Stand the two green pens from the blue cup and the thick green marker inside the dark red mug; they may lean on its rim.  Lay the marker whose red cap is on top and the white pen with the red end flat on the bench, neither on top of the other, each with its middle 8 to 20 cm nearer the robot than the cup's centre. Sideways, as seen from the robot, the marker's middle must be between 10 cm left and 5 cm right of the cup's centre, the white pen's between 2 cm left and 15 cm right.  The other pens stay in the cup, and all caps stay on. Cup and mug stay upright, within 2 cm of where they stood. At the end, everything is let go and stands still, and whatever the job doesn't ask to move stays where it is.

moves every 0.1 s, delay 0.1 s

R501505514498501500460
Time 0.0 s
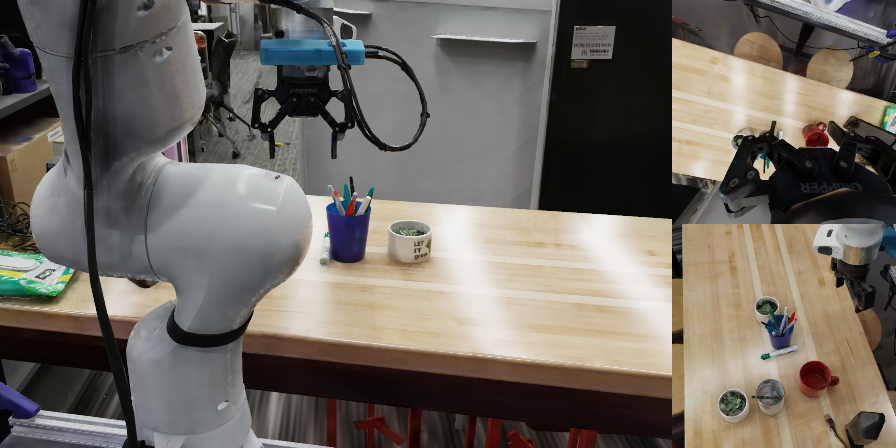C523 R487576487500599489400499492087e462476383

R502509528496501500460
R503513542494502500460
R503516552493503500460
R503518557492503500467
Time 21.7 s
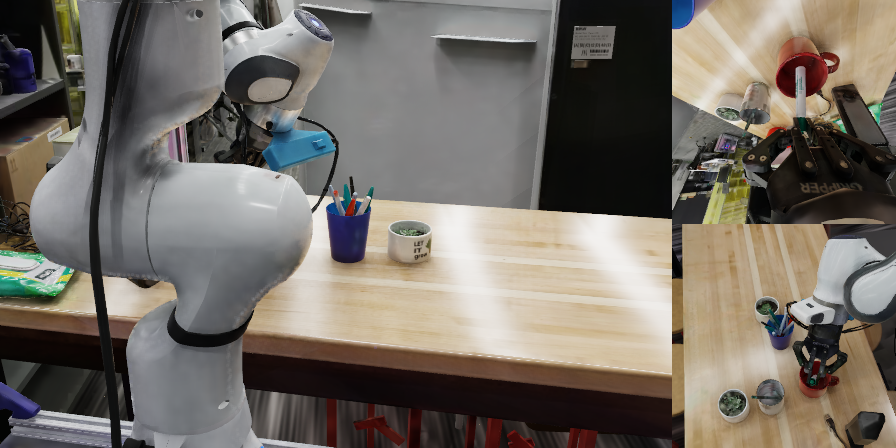C523 R452600526456583534437498422018e463479411

R507515493501501497490
R507514493501501497490
R507514492501501497490
R507514492501501497490
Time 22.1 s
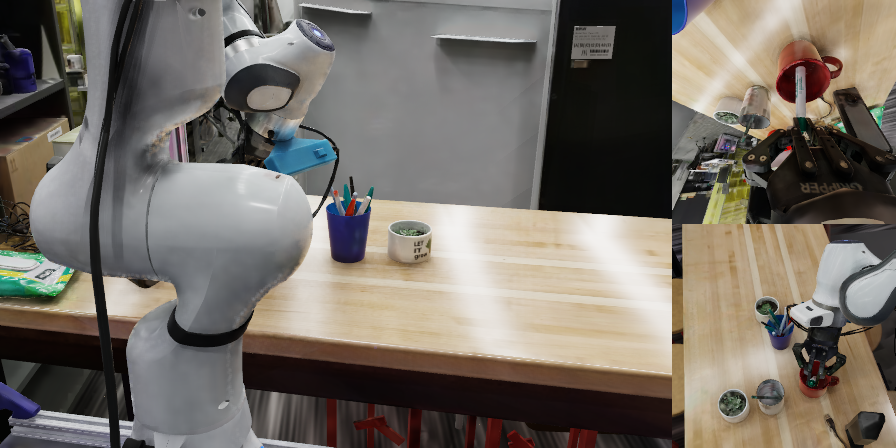C523 R452602526455583534437498422018e463479413

R507511492501501497490
R507509493501501497490
R506506493501501497490
R506505493501501497490
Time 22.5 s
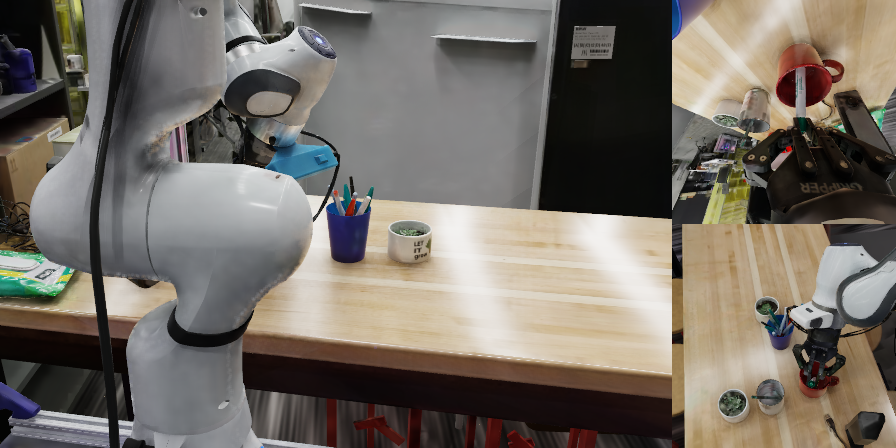C523 R453604526455583534437497422018e464480414

R506504493501501497490
R506504493501501496490
R504504493501501497490
R502502494
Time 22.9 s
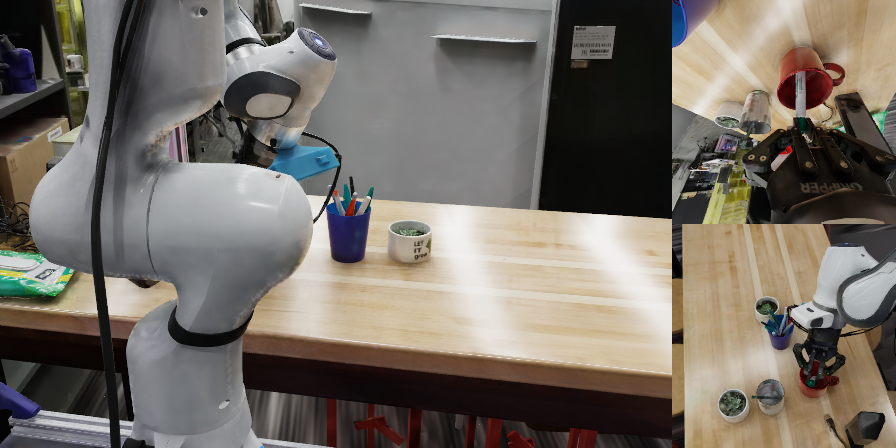C523 R454606525457583534437499423018e463480414

R501499496
R501497498
R501495499
R500496500
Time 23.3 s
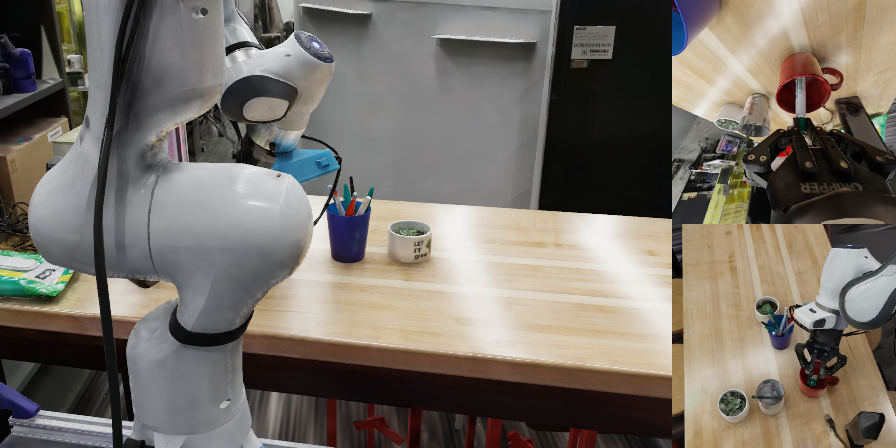C523 R454606524458584535436500423018e463480414

R499498500
hold
hold
hold
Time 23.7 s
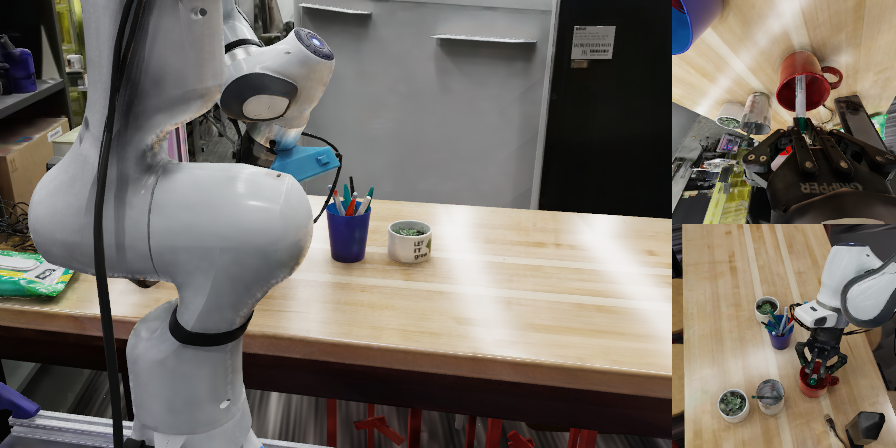C523 R454605524458584535436501423018e463479413

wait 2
R499501500499500500514
R499501500499500500514
R499501500499500500513
R500501500499500500505
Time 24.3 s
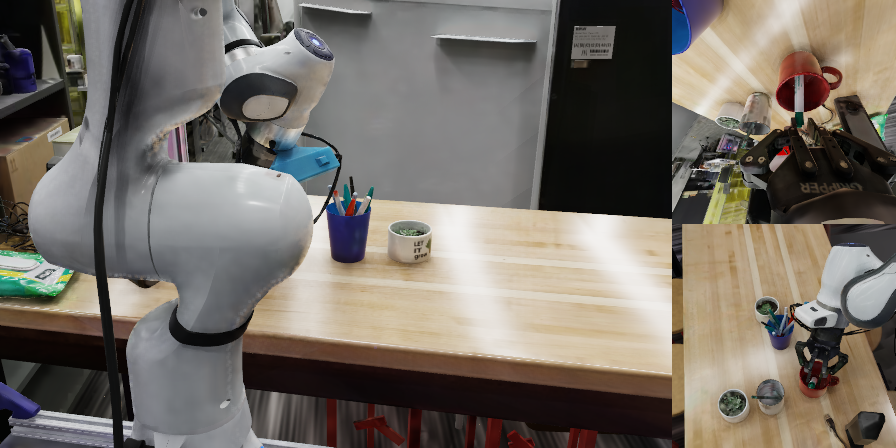C523 R454605524458584535436501423031e463479413

hold
hold
hold
hold
hold
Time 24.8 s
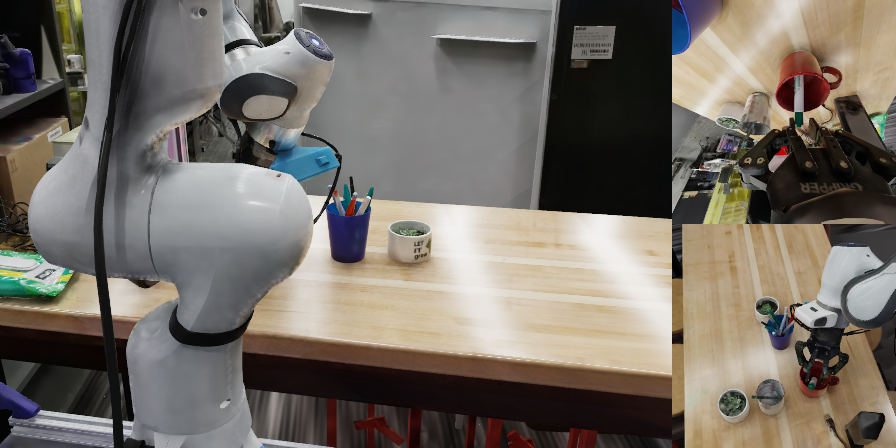C523 R454605524458584535436501423030e463479413

hold
hold
R502491498497497498491
R505482496494494496492
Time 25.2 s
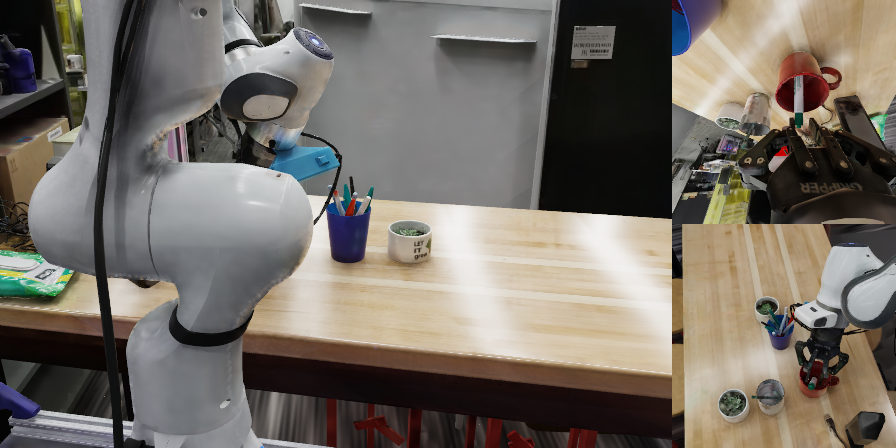C523 R454605524459584534437500423029e463479412

R512471496490489493494
R519461498487487492500
R530464506485486491500
R537471514484485490500
